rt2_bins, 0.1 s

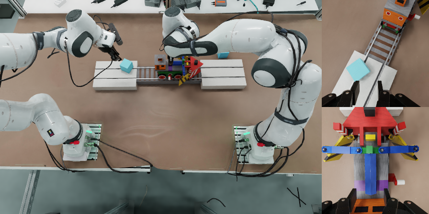R 423 -16 195, 0 0 -100, -100 0 0, 51. L 399 280 264, 13 -28 -95, -90 -44 0, 35. Camera -248 14 1157, 36 2 -93, 1 -100 -2

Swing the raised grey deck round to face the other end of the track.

0 128 128 128 128 128 128 121 128 128 128 128 128 128 155
